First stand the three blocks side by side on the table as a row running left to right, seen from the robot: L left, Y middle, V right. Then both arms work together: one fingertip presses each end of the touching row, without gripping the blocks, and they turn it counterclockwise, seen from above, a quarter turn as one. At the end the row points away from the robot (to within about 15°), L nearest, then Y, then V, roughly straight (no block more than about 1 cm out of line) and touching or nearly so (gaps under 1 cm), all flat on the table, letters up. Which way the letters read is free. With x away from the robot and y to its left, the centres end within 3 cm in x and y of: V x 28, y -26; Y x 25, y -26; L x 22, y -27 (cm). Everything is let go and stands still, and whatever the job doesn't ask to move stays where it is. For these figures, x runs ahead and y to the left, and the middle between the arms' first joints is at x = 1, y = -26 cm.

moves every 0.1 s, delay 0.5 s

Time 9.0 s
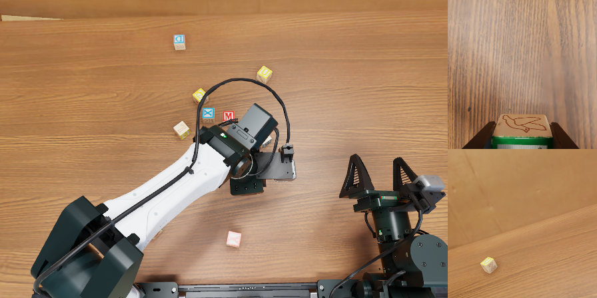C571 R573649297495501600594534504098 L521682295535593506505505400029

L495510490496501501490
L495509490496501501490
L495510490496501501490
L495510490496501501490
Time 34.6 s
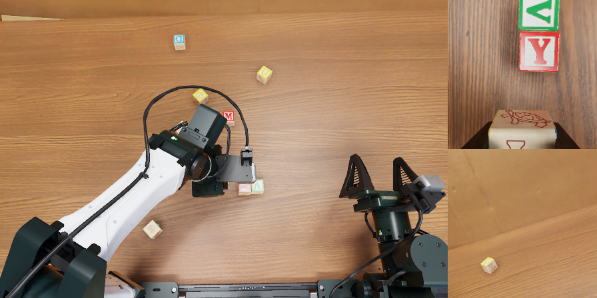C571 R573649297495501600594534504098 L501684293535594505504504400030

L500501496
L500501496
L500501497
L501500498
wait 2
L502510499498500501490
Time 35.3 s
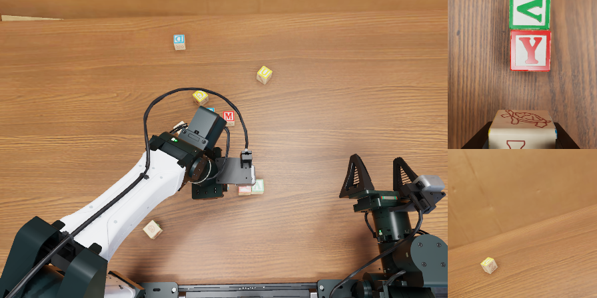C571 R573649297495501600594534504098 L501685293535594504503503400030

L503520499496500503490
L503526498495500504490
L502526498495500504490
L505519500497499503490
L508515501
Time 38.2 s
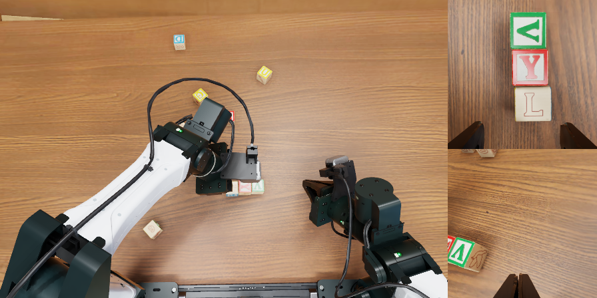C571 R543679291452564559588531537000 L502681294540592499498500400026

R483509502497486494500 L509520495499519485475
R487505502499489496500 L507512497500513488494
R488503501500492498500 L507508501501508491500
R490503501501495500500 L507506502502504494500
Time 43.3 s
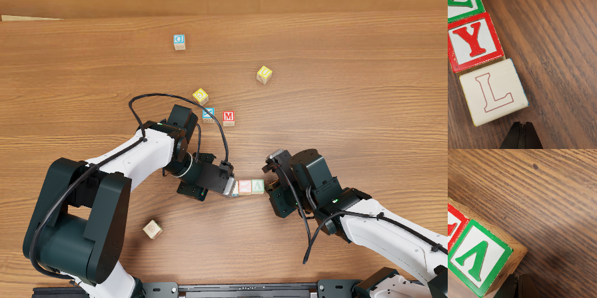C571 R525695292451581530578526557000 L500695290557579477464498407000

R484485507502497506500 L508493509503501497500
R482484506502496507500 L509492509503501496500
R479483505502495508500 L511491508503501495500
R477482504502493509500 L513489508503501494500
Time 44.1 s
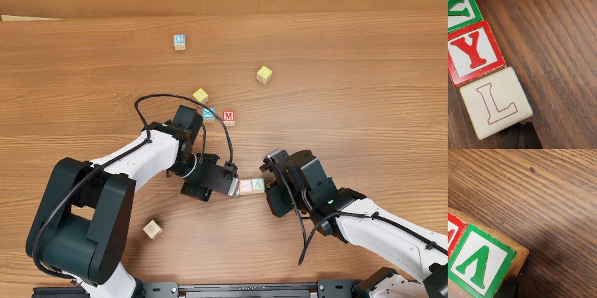C571 R525696293454582533580523555000 L501695289557579477464498407000

R476484507498478511500 L512485492503488493500
R475485507499471511500 L510485490502483494500
R475484507501467511500 L510484494501478495500
R476484505502466511500 L509484498500475496500
R477484504503465511500 L509485502500474497500
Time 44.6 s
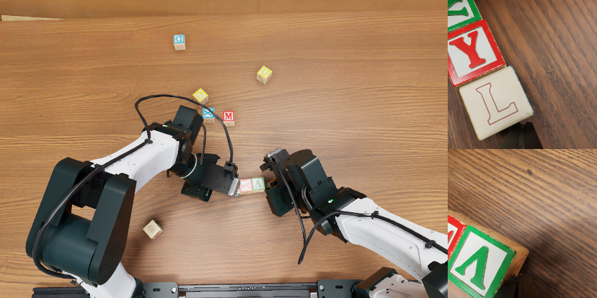C571 R525696294453582532580524555000 L502696289557579479466500406000

R477484503503465511500 L507486505500472498500
R477485503504466512500 L506488508501471499500
R478485503504467512500 L504488510501470500500
R479485502503467512500 L503489513501468500500
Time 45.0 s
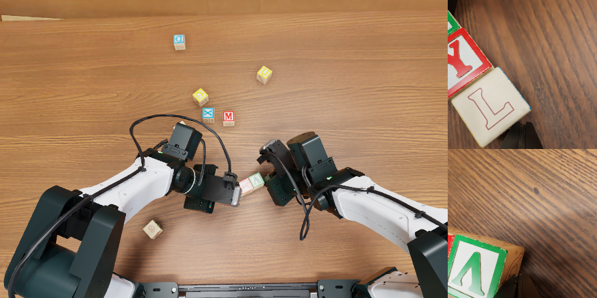C571 R523696297447583518567529568000 L504695285563577493484504401000

R479486502503468512500 L502489515502467500500
R479487503503469512500 L502489518503466501500
R480488502503469512500 L501489519503465501500
R480489501502469511500 L500489522504463501500
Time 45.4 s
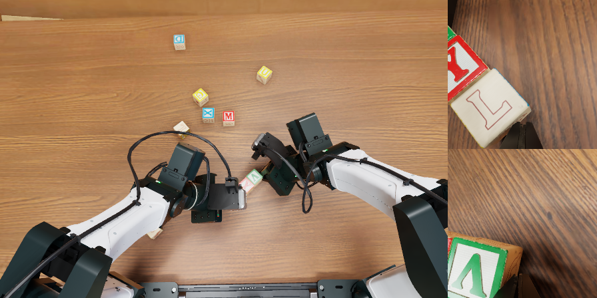C571 R521696300443582503547530583000 L507694282565576507507503400000

R480490500503470511500 L499488523504462500500
R479492499503470511500 L498490525505461501500
R478493496503469510500 L498490525505461501500
R479495496502469508500 L498490527506460501500
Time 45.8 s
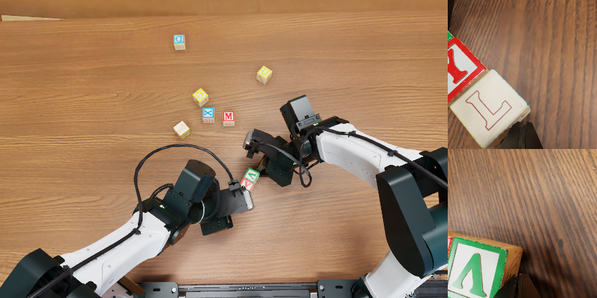C571 R519696301444581486522532592000 L510694280562576520530501405000

R482496497502470507500 L500489530507460501500
R486497499502471507500 L501486532508460501500
R489498500503472506500 L504479534510460499500
R492499497502475505500 L502478533511464498500
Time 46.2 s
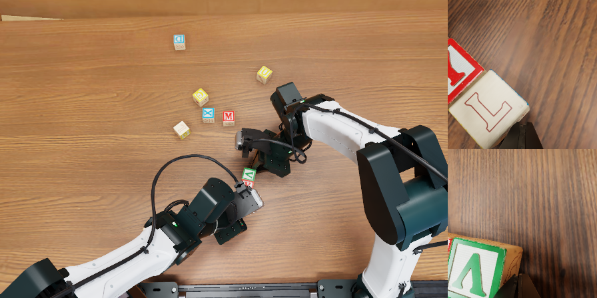C571 R517696302448580471496532595000 L513694279553578533554499416000

R494499494501479504500 L500478531512468498500
R497498491500486503500 L496478530512476498500
R500499489498491503500 L494478529512482498500
R502496496499495502500 L497476524511487498500
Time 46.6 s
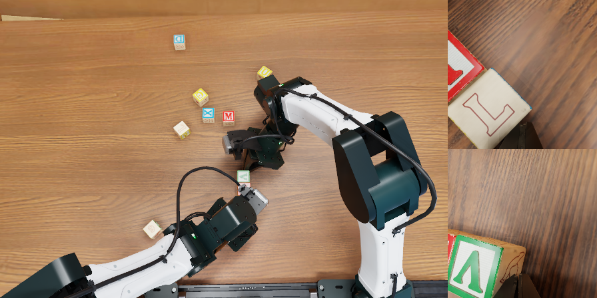C571 R513695302456579457470533590000 L514697278538581543574500433000

R503494503501497502500 L499473519510491497500
R505492513502499502500 L497476511509493498500
R507491523503501502500 L496478504508494498500
R506488527503501503500 L496477500508495498500
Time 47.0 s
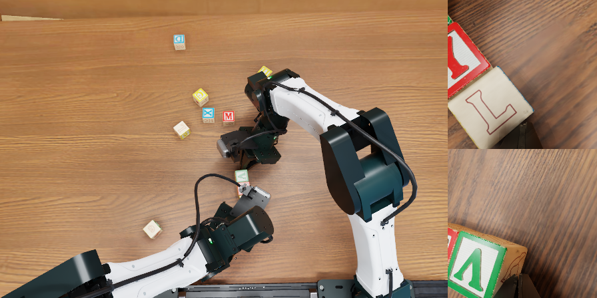C571 R512695302461579454457529586000 L515697279532581549584499446000

R506488527502501502500 L497476497507495498500
R505481520 L493469497505494499500
R503474514502500501500 L491462498503493500500
R512466511505503499540 L481452502502490499540
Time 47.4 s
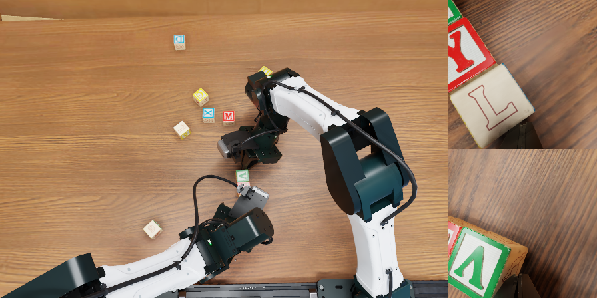C571 R513694304461580454456528585000 L515695278531580551586499449000

R522461511507506497540 L476444507501488498540
R532460510509507496540 L470450510501487497540
R537461507509508496540 L470460513500488496540
R539470501507508495540 L468469511499489497540
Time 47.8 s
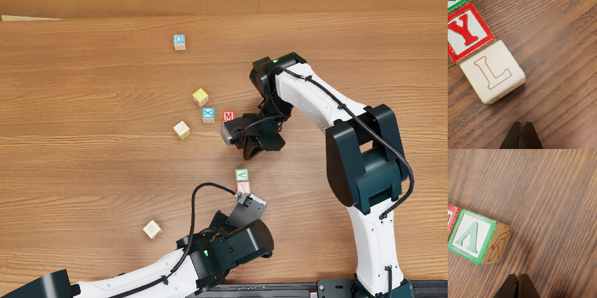C571 R515689309461580455457528586000 L510692272526584548586503449000

R536478498504507495529 L469472510499491497529
R532482498504506495514 L475473509500494497514
R526483499504505496500 L480474509501496498500
R522484498503504497500 L484476509501497498500
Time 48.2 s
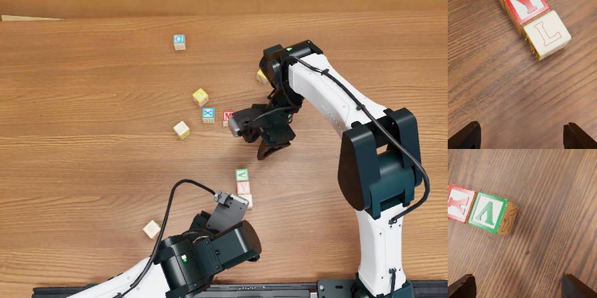C571 R522681312463585463463523590069 L498682270517587546591504458069

R516485499503504498500 L490478509502498498500
R514486499502503499500 L492479509503499498500
R513486498502503499500 L493479509504499498500
R512486499502503500500 L492479510505499499500
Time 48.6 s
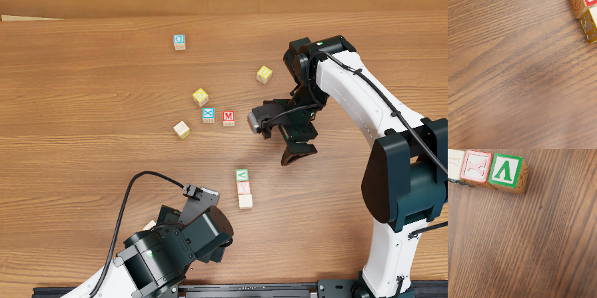C571 R532677311466588468470522593097 L486679270512591540594502467097

R512486498502503500500 L493479510505499499500
R511486498502503500500 L493480510505499499500
R511486498502503500500 L493480510505499499500
R510486498502503500500 L493480510505499499500
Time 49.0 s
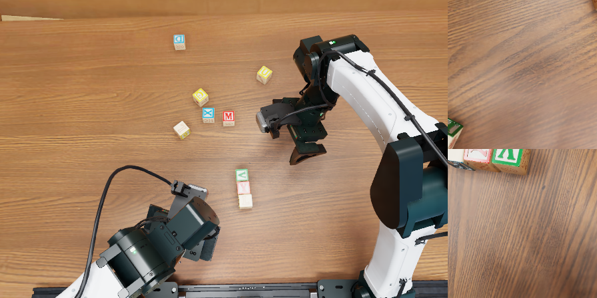C571 R536676312468590470473521594097 L482677270511592537595501470097

R508487498 L496481510505500499500
R506488498 L498482509505500499500
R504489498 L499482509506500499500
R504489498 L499483509506499499500
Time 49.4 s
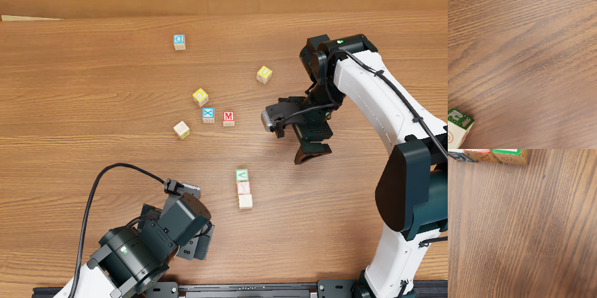C571 R538675312468591472475520595097 L479676270509593536596502471097

R504489498 L499482510506499499500
R504489498 L499483510506499499500
R504489498 L499483510506499499500
R503490499 L499483510506499499500
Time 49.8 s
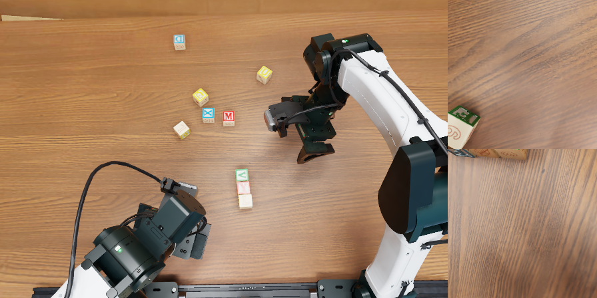C571 R539675312469591473475520595097 L478676270510593535596501471097

R501494499 L499483510506499499500
R499498499 L499483510506499499500
L499487508505499499500
L498493505503499500500
L497497503
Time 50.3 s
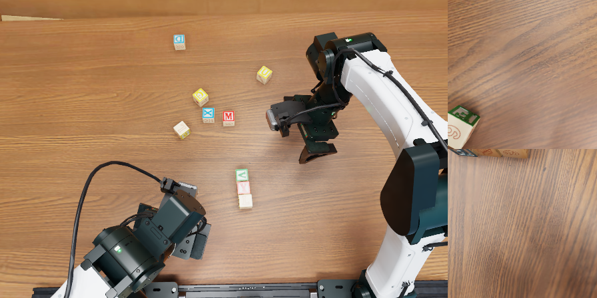C571 R540673312468591474477519595097 L479676270510593535596501471097

L497497502
L498497502
L498497502
L498497503
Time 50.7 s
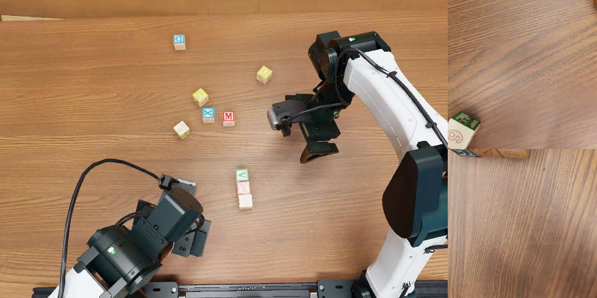C571 R540672312468591474477519595097 L479672272512592538596500471097

L498497503
L498497502
L499498502
L499498502
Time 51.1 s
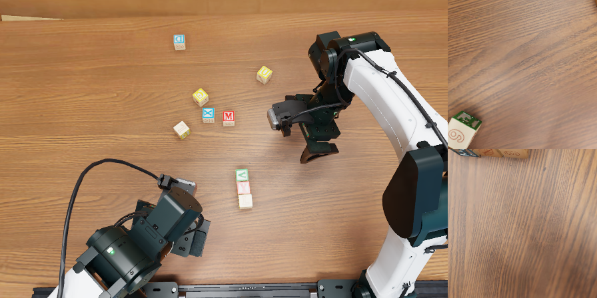C571 R540672311468591474477519595097 L479672272512592538596500471097

L499498502
L499498502
L499498502
L499498502
L499498502
L499498502
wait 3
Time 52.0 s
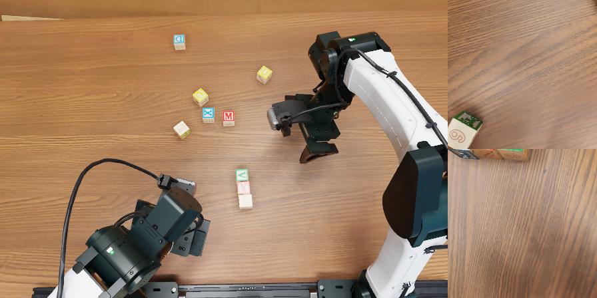C571 R540672311467591474477519595097 L479672272511591539596500471097

hold
hold
hold
hold
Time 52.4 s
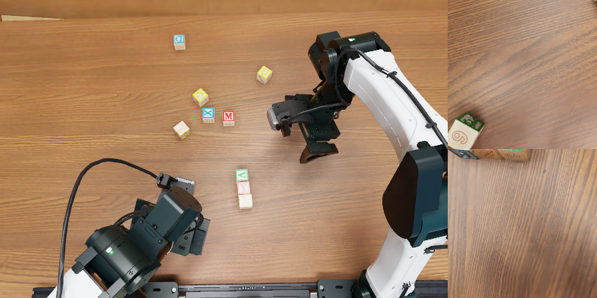C571 R540672311467591474477519595097 L479671272511591540596501471097

hold
hold
hold
hold
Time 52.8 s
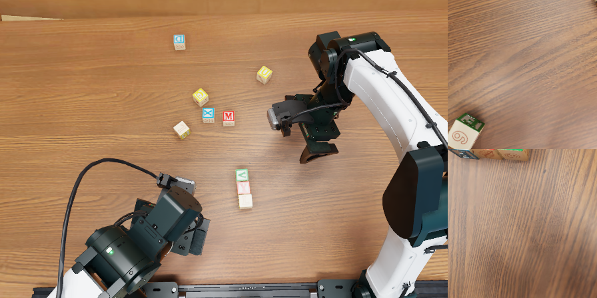C571 R540672311467591474477519595097 L479671272511591540596501472097

hold
hold
hold
hold
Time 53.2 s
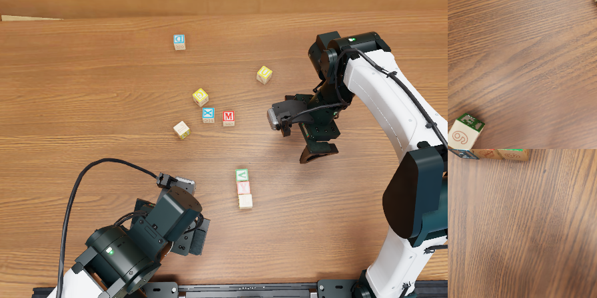C571 R540672311467591474477519595097 L479671272511591540596501472097

done
